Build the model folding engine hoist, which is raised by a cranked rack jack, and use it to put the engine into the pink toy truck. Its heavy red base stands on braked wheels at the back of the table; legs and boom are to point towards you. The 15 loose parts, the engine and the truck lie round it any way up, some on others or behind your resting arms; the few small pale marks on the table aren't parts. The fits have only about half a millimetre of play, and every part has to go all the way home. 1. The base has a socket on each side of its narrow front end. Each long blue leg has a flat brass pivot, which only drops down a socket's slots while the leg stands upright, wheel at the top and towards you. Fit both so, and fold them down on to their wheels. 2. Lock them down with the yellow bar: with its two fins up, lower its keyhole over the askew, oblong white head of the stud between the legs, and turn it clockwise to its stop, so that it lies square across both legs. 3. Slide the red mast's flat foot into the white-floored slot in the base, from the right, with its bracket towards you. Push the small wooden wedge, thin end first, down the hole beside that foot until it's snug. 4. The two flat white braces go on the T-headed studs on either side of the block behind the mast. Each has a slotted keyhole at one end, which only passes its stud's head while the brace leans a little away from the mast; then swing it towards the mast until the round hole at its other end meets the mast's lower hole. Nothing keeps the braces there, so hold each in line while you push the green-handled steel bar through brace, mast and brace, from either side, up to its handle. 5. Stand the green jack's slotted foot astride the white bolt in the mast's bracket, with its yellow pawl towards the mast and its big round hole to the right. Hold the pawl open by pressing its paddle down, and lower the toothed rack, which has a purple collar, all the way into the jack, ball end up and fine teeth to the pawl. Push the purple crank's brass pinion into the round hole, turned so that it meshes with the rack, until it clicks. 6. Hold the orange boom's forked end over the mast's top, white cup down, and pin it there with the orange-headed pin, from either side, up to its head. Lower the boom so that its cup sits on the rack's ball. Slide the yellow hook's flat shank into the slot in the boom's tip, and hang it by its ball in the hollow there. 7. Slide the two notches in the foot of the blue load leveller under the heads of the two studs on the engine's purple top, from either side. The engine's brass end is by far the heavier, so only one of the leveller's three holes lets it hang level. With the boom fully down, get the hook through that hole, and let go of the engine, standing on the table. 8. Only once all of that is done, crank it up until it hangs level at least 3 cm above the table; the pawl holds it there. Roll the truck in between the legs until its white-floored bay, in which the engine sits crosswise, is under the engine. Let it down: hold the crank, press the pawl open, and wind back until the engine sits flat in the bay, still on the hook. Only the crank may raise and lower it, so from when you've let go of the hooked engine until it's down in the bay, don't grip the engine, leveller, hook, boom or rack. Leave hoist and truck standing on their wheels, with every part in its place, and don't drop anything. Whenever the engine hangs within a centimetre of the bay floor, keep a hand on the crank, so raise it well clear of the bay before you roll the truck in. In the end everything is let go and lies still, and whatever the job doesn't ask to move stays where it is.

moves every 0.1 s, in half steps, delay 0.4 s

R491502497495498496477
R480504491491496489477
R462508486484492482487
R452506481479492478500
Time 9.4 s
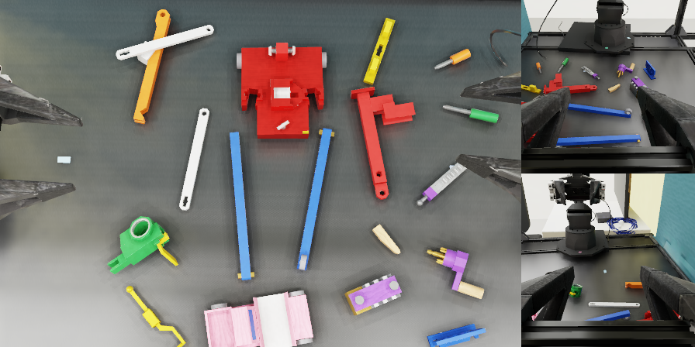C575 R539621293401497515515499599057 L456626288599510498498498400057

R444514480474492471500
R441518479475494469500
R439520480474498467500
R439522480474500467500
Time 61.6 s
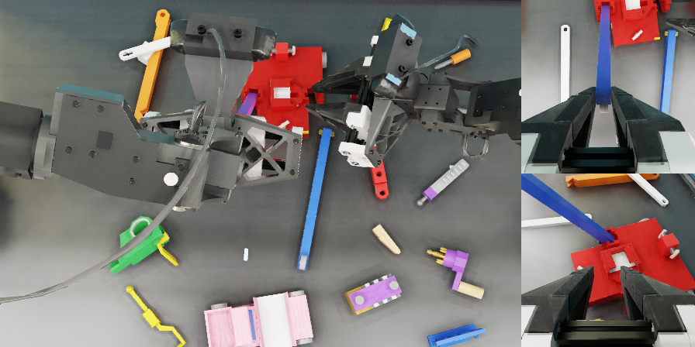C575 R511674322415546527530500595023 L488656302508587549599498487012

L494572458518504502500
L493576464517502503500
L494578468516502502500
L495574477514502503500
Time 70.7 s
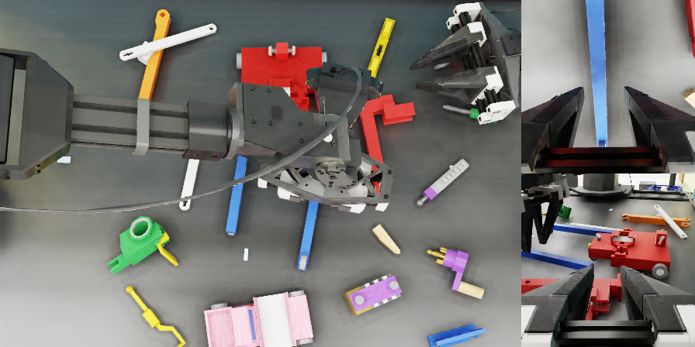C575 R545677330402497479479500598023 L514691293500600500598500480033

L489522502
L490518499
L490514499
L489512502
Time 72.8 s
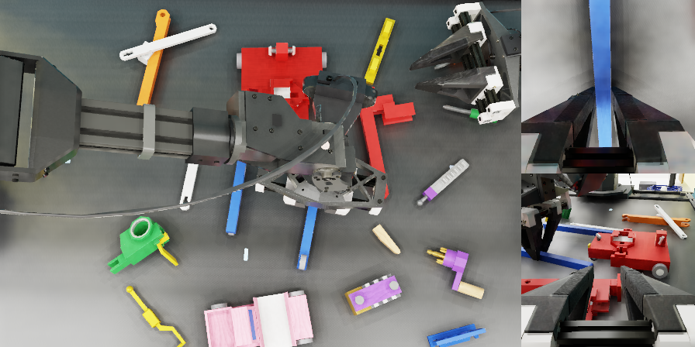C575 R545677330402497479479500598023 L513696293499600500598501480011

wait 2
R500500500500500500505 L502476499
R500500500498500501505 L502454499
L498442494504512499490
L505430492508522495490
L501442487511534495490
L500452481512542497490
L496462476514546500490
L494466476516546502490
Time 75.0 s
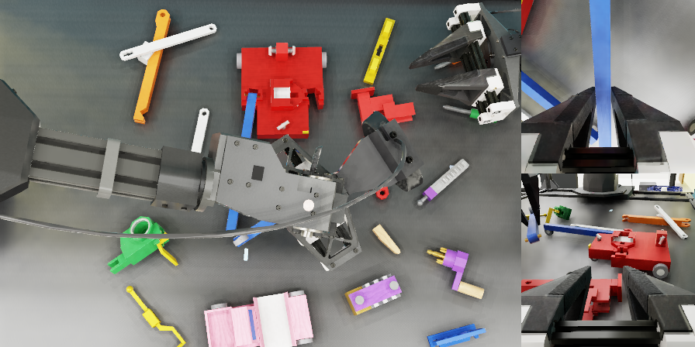C575 R545677330402496479479500598027 L507683290497597525550523417012

R468510509496506476500 L492466484517544508490
R456510510495506470500 L494466483517544508490
R449504514493510467500 L494464483515544509490
R447502521490516463500 L495464482515542509490
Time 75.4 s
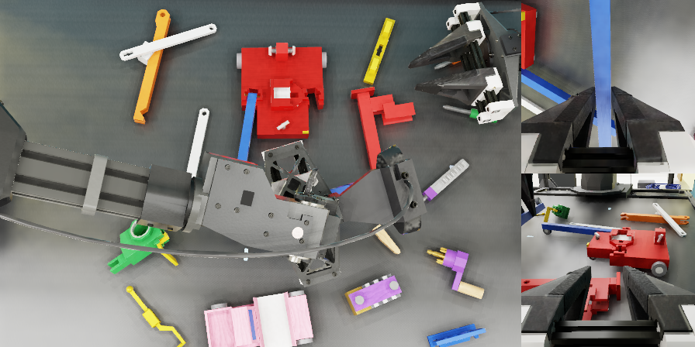C575 R544677331402498481481502598027 L506680288499594533525533409012

R447494525490522466500 L495464482517542508490
R446486528489526469500 L495464482518542510490
R448476529488530474500 L496462483518542510490
R449468528489532479500 L495462482518542510490
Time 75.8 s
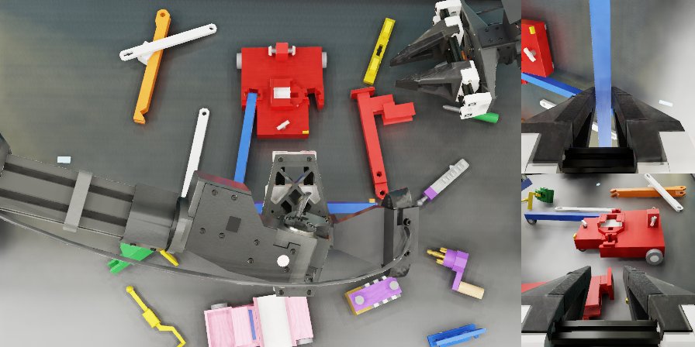C575 R537679333402515486488512598027 L505677287502591541497541409012

R449456528487534484500 L496462483518540510490
R450450526485536488500 L496462483519540511490
R452444522484538494500 L496462483519540511490
R456440517483536497500 L495462482519540511490
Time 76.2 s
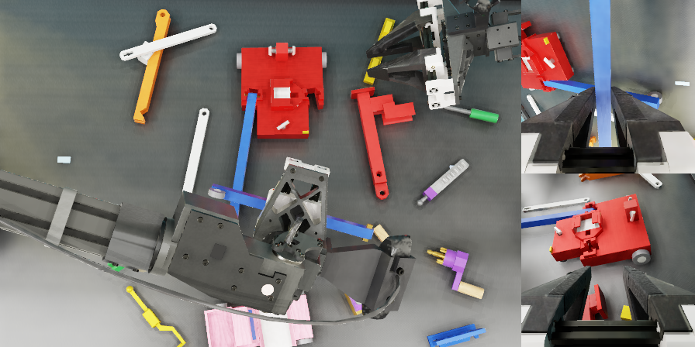C575 R529678337406534499508524597027 L504673285506587549470548418012

R459434510482536502500 L494462480519540511490
R461432506482536505500 L497462481522540512490
R461428499480534506500 L497462481522538512490
R462430494478532507500 L497462481522538512490
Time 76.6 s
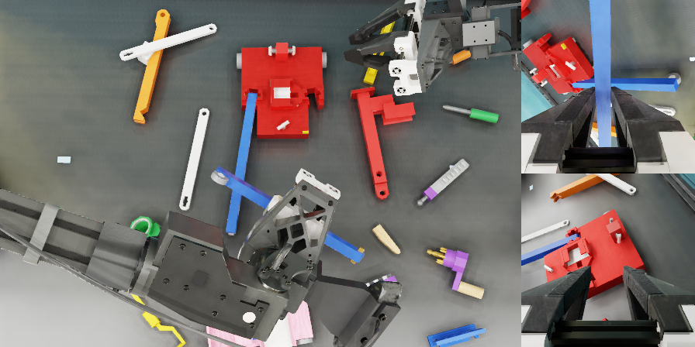C575 R522672339411543515531535588027 L503669284511582556447552433012

R465428490478532510500 L496460479521538515490
R466426484477530513500 L494460480521538515490
R467426476475528514500 L496460479523536514490
R470426472473528513500 L496460479523536514490
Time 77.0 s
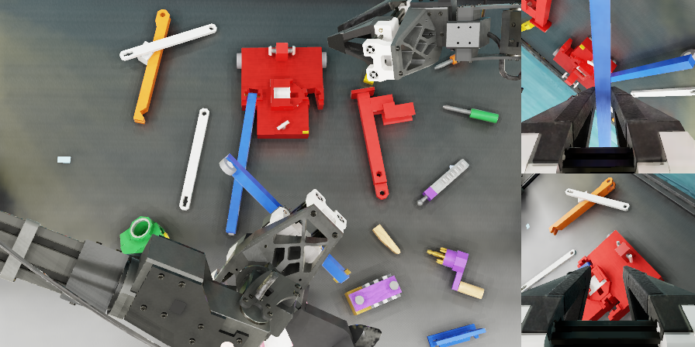C575 R517664339415546527549549572027 L502666282517577562428552455012

R473430465473526513500 L496460479523536514490
R473428463474524512500 L496460479523536514490
R473428455473522513500 L496460479526536514490
R473430451468522514500 L495460477526536514490
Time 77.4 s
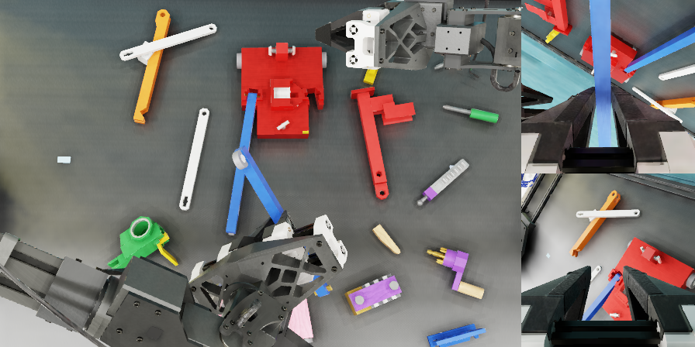C575 R514655335419547535559563550027 L502661280523571567414547480012

R476432444467520515500 L495460477526534514490
R475432440464518514500 L495458477526534514490
R478432433465516513500 L495460477529532515490
R479432428464516511500 L494458476529532515490
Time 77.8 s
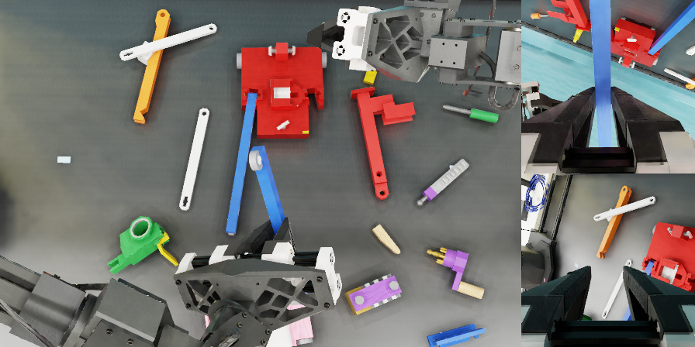C575 R511647328422550539561575526027 L501656277530564570407537506012

R483446449479508509500 L495470482520522509490
R486448449481506508500 L495468482519520507490
R486446442474508508500 L495468482521524510490
R487448447480506506500 L495470482517520508490
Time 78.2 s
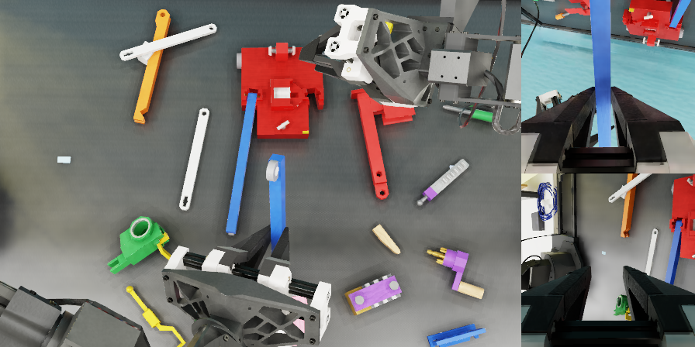C575 R509640317424555536558582498027 L501652274538557573407523530012

R491448439479504504500 L495468477519520507490
R494444432474506505500 L494468476524524511490
R493448442477504505500 L495470477520520509490
R497450437477504505500 L495470477522520507490
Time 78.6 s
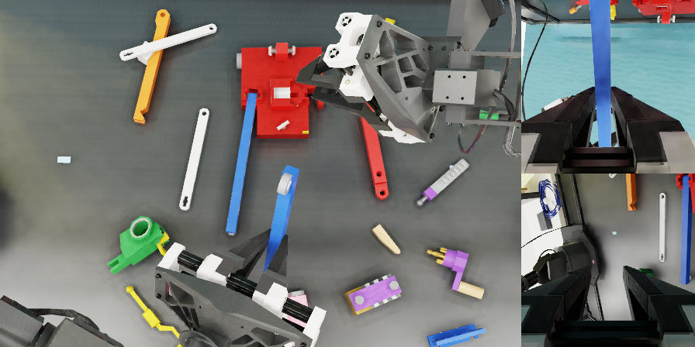C575 R508635308425558531555581480027 L500648272543552574411512544012

R503450431473506503500 L494468480523522509490
R502450434478504503500 L494470483522518507490
R507452431477502501500 L494468480522518507490
R511450429475502498500 L493468478524520511490
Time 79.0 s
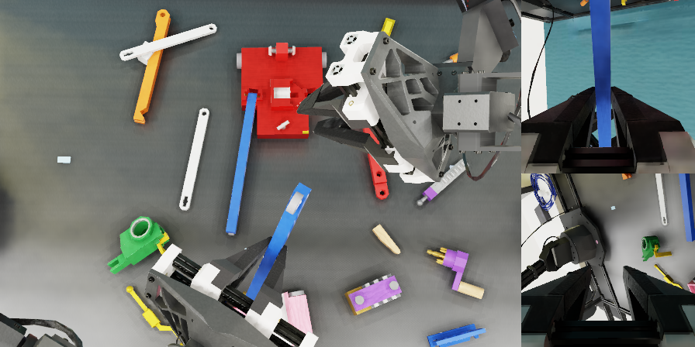C575 R508630298426563525553577464027 L500645270548547574416499555012

R512452430476502499500 L493470478523520509490
R514452426476502496500 L492468477523520506490
R517452424476502496500 L493468478524518508490
R518450421476500496500 L492468477524518508490
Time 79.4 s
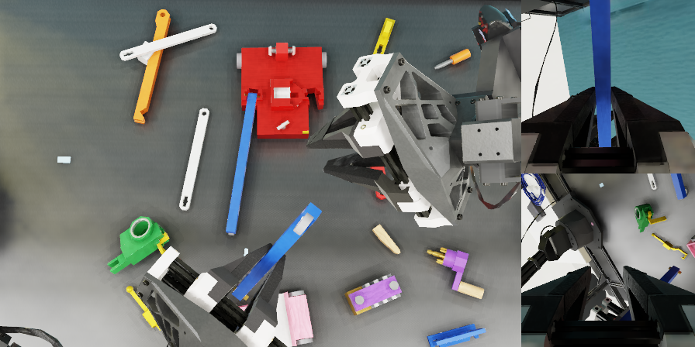C575 R510626287428567517552568449027 L499641268553541574423486563012

R502458427482500498500 L492470477524518508490
R489464436487498499500 L493472478522516507490
R481472445492498498500 L492474481518514505490
R480474455494498499500 L494478483514512503490
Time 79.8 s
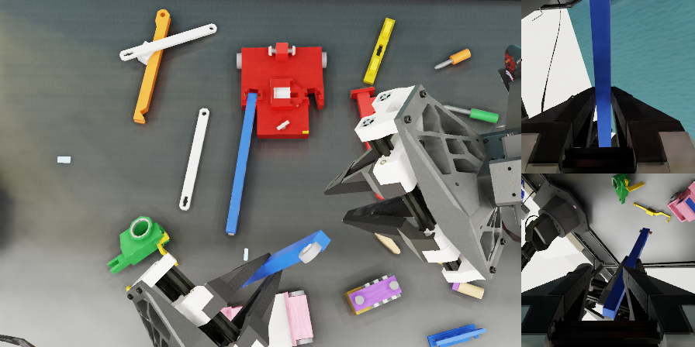C575 R513621274432572507553556437027 L498638265558536573432472568012

R485480469 L494482487511508502490
R482486476 L496482486510506501490
R481486482 L496486486510506501490
R480486484 L495484489509506499490
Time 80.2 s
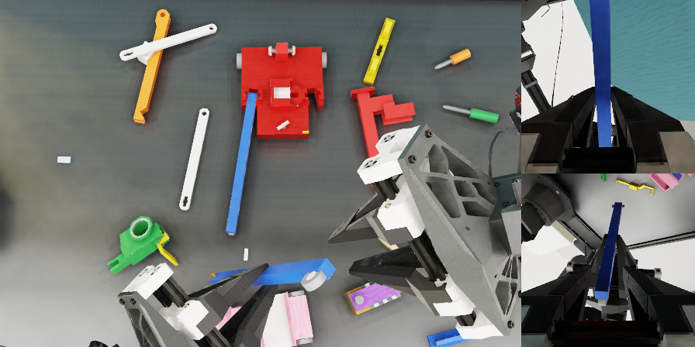C575 R513618264434575501554549431027 L497635263562531572440460569012

R479486485 L497486488509506499490
R479486485 L495486489507506500490
R479486485 L496484486507506500490
R481486486501498504500 L495486489507506500490
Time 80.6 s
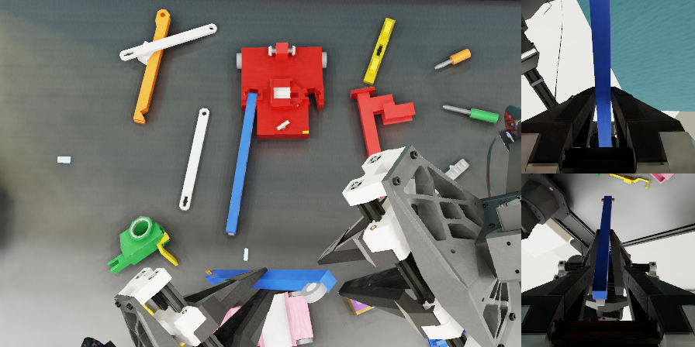C575 R511618261435576500555547431027 L497633262563529572443456569012

R486486490 L495486489506506498490
R489482490502496506500 L496488491506504498490
R493480493502496506500 L496490491
R494482494 L497492492
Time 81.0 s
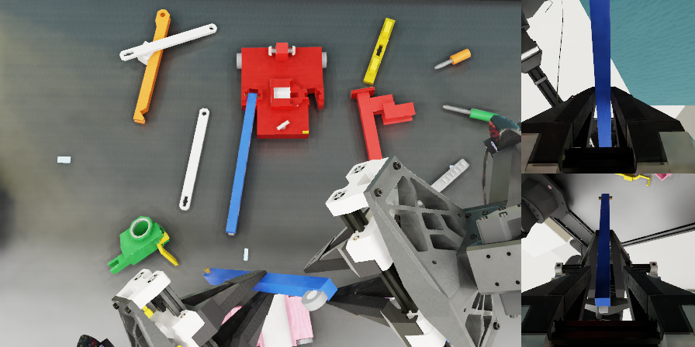C575 R508619259435576500555547431027 L497632261565528571445453569012

R496484493 L496492491
R497484495 L497494495
R495486496 L499496498
R497490499
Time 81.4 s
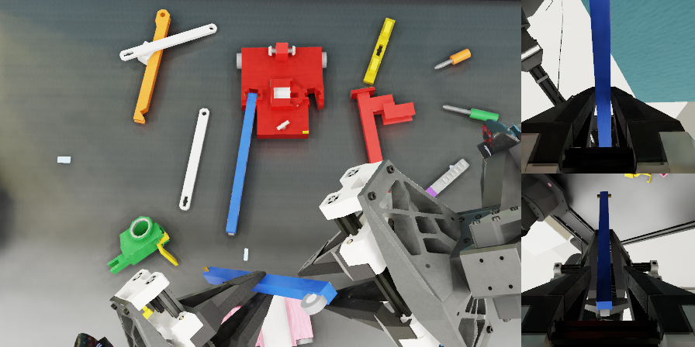C575 R507619259434575500554547430027 L497632261565527571445452568012

R499496498
hold
hold
hold
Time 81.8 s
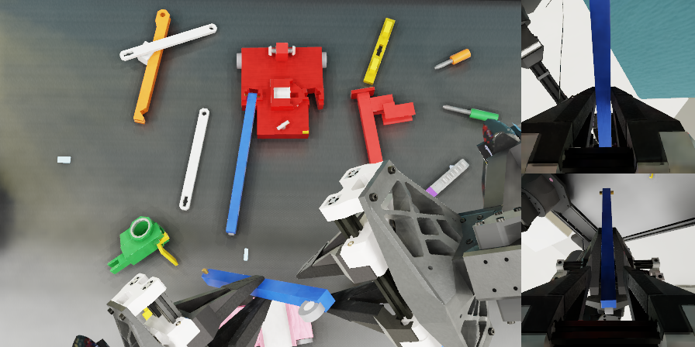C575 R507617258433574499554548431027 L497631260566525571446451568012

hold
R489514502502502499500
R481524500
R482522502
R482520502
R484520505
